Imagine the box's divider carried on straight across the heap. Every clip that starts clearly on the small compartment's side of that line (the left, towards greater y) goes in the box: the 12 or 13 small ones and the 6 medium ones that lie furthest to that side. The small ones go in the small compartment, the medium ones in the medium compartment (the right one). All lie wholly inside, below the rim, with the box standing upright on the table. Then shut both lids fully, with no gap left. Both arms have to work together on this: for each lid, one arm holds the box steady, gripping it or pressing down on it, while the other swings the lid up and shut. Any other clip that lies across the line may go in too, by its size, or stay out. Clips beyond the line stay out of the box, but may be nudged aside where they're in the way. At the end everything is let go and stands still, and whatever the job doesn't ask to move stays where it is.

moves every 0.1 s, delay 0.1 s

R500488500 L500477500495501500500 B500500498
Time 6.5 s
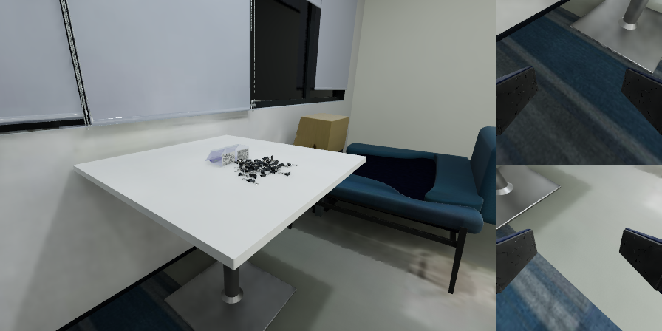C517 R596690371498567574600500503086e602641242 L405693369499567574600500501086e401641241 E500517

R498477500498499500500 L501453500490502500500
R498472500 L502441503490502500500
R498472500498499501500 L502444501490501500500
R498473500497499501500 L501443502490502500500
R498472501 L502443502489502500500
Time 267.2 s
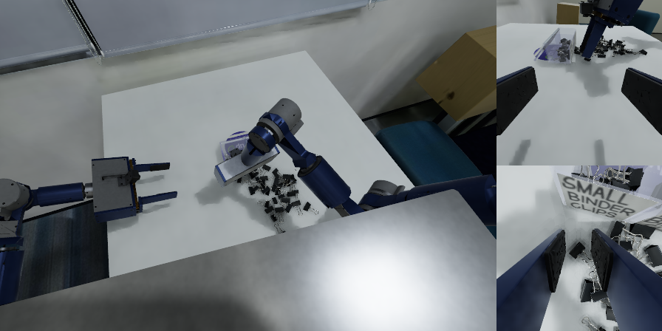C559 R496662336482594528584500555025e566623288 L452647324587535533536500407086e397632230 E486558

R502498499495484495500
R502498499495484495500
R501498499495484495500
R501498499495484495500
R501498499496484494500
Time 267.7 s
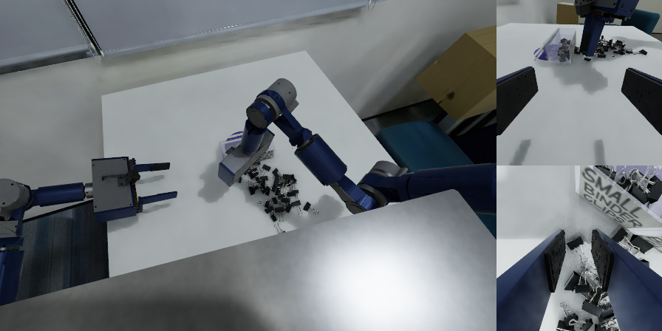C559 R497662336485598513563499578026e565617297 L452647324587535533536500407086e397632230 E486558

R501498499496484494500
R501498499496484494500
R501498499497484493500
R501497499498484493500
R501497499498484493500
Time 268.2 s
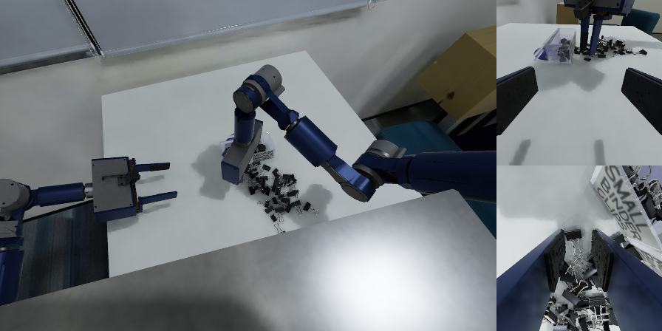C559 R498662335495600503537499593026e562610304 L452647324587535533536500407086e397632230 E486558

R501499500499491496500
hold
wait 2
R498500499
R497501499
R497501498
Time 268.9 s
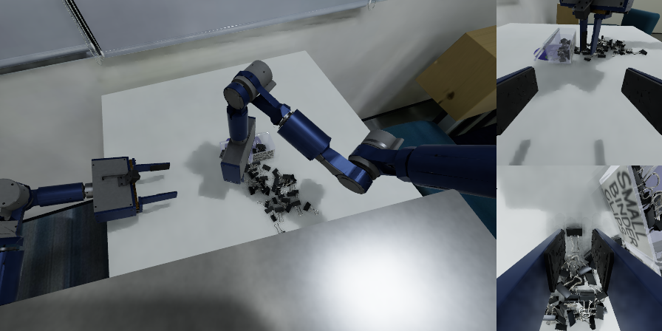C559 R498661335500600501526499597026e559606306 L452647324587535533536500407086e397632230 E486558

R497501498500499500500
R497503499
R498504499
R499504499
R500503500
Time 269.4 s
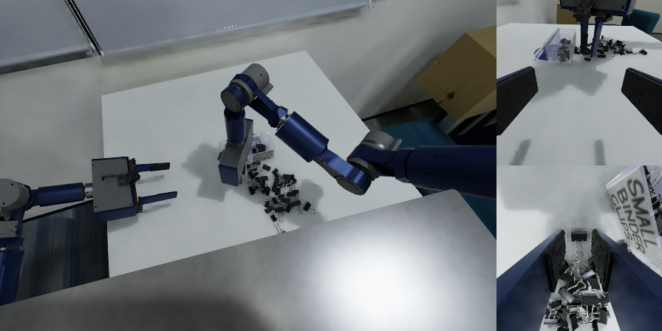C559 R497662334500600501525499597026e558606306 L452647324587535533536500407086e397632230 E486558

R500503500
R500503500
R500504500
R500503500
R500503500
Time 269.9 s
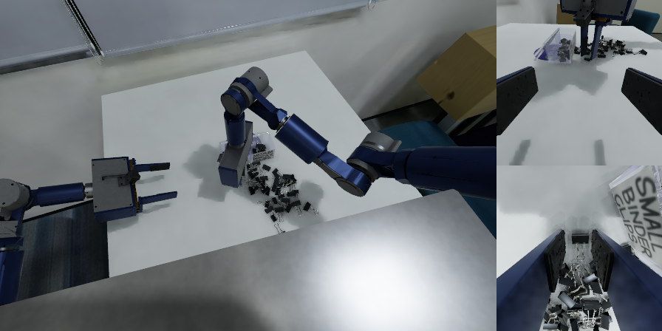C559 R496664334500600501526499597026e558606305 L452647324587535533536500407086e397632230 E486558

R500504500
R500504500
R500503500
R500503501
R500504500
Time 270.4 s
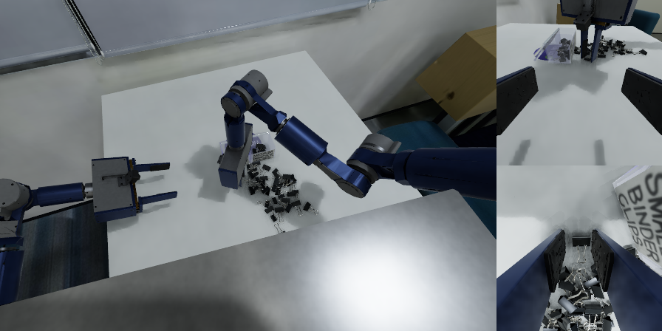C559 R496666334500600501526499597026e559607305 L452647324587535533536500407086e397632230 E486558

R500504500
R500503500
hold
hold
hold
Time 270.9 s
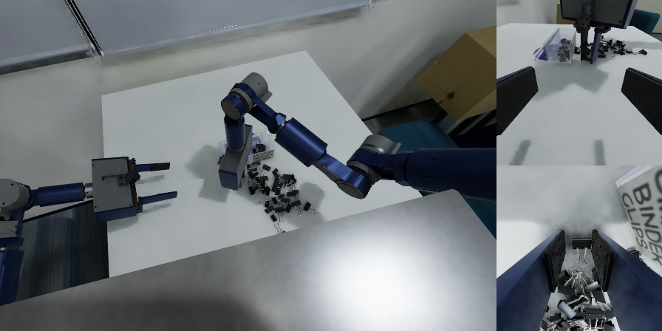C559 R496667333500600501526499597026e559607304 L452647324587535533536500407086e397632230 E486558

hold
R500500500500500500483
R500500500500500500483
R500500500500500500492
R500500500500500500492
R500500500500500500492
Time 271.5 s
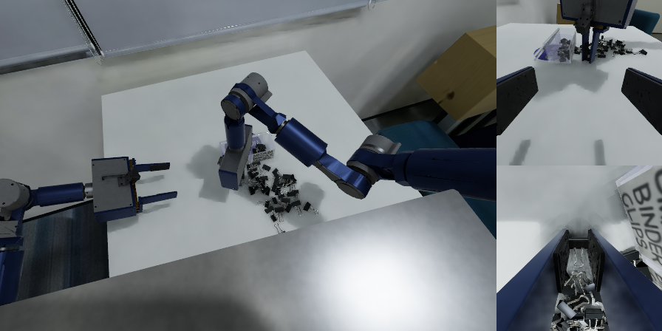C559 R496667334500600501525499597017e559607305 L452647324587535533536500407086e397632230 E486558

R500494500
R500488500
R500480500
R500472501
R499466502
R499462502
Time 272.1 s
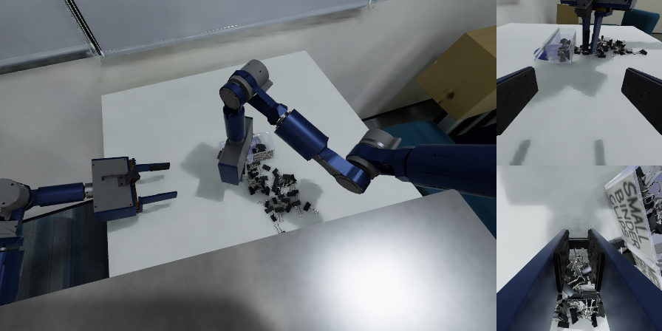C559 R497658334501600501525499597017e558605306 L452647324587535533536500407086e397632230 E486558

R500477501
R500494500
hold
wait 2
R498496505500495503490
R496493510501490506490
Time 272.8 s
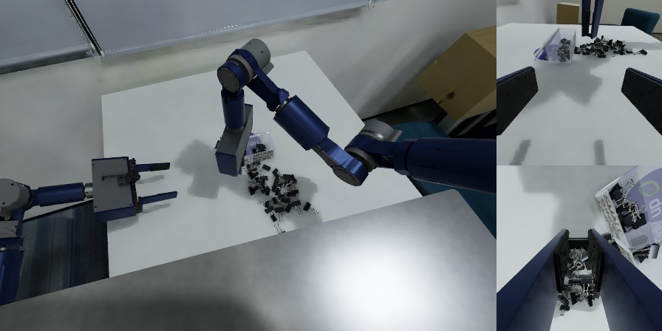C559 R496650334499600501523500597017e556601309 L452647324587535533536500407086e397632230 E486558

R496496513501490507490
R496499513501491507490
R496499513501492506490
R496499513501492506490
R496500513500491506490
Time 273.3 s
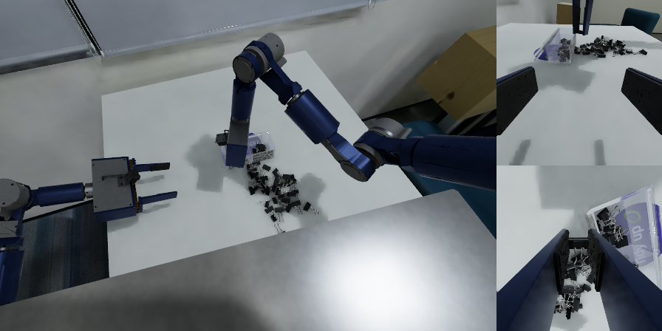C559 R494648340487599501506499600017e561602311 L452647324587535533536500407086e397632230 E486558

R497501513500491506490
R496500513500491506490
R496500513499491506490
R496499513499492506490
R496500513499492506490
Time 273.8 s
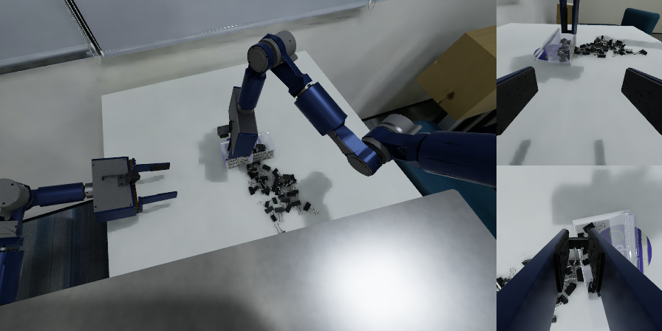C559 R491648347476597498488500599017e565601314 L452647324587535533536500407086e397632230 E486558

R496500512499491506490
R496500512499491506490
R497505510499494504490
R499509507499497503490
R499511502
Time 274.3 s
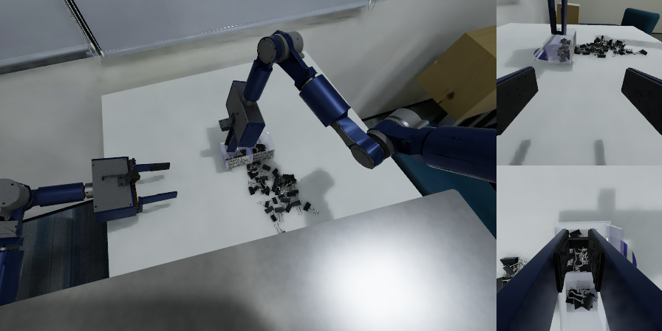C559 R489649353468594492474499597017e566599316 L452647324587535533536500407086e397632230 E486558

R500511500
R500508500
R500506500
R500506500
R500507500
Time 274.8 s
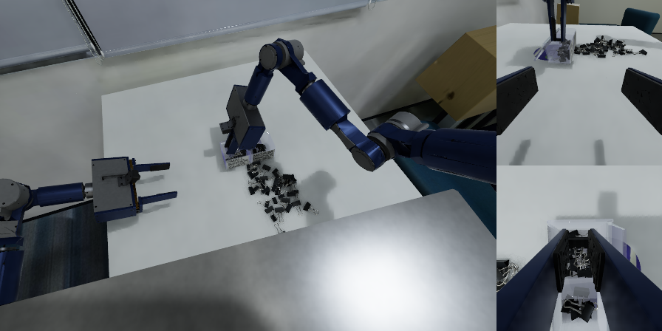C559 R489653353466594491474499597017e567600316 L452647324587535533536500407086e397632230 E486558

R500506500
R500503500500500500514
R500501500500500500507
hold
hold
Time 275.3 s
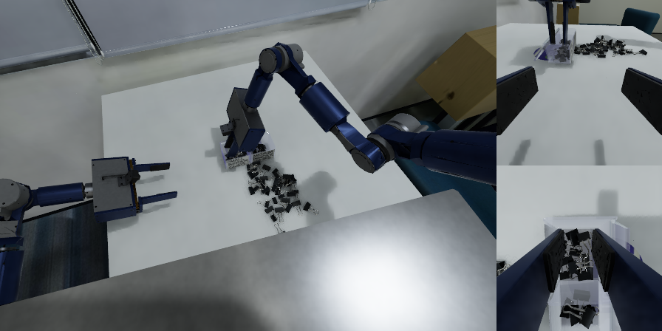C559 R489655353466594491474499597026e567601315 L452647324587535533536500407086e397632230 E486558

hold
hold
hold
R501493500
R501486500
R500483500
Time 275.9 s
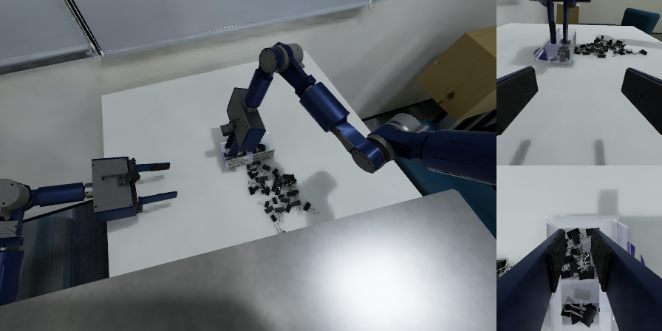C559 R489654353467594491473500596025e567600315 L452647324587535533536500407086e397632230 E486558

R499483500
R499490500
R500497500
hold
hold
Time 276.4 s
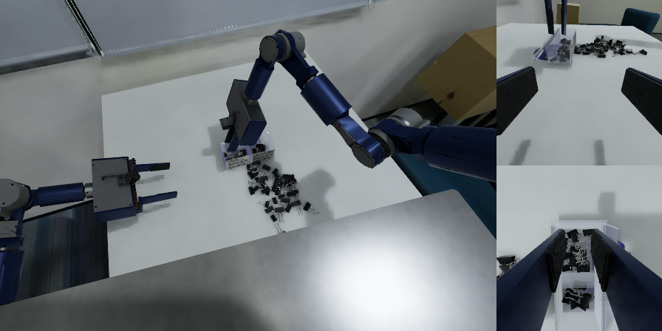C559 R490649354467594492473499596025e567599316 L452647324587535533536500407086e397632230 E486558

hold
R502500495500502500508
R505500489500504501508
R506502487500505501500
R507502487499505501500
R507501487499504501500
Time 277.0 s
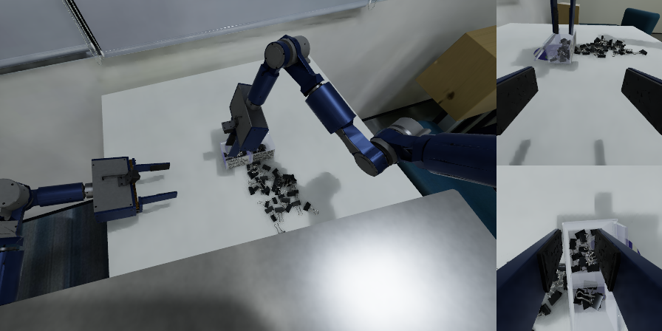C559 R491649349465593494479499598032e570603314 L452647324587535533536500407086e397632230 E486558

R506502488500504500500
R506502488500505500500
R506501487500505501500
R506501488500505501500
R506502488500505501500
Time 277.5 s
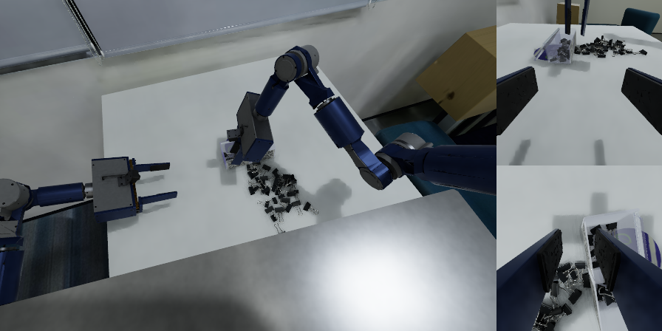C559 R494649343463593496488499599032e574610309 L452647324587535533536500407086e397632230 E486558

R506503488500505501500
R506505488500505501500
R506507489500505501500
R506508489500505501500
R505508490500505501500
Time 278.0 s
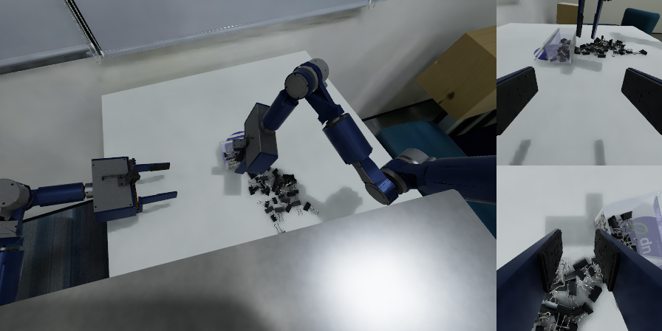C559 R497651336461592500498499600032e578616304 L452647324587535533536500407086e397632230 E486558

R505508490500504501500
R505507491500504500500
R505506492500504500500
R503505493500503501500
R503505494500503501500
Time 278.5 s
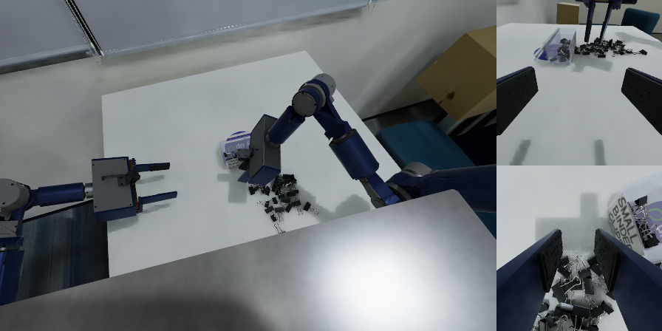C559 R499655332460592503506499600032e582621298 L452647324587535533536500407086e397632230 E486558

R503505494
R503504495500502500500
R503503495500503500500
R502504495
R502504496500502501500
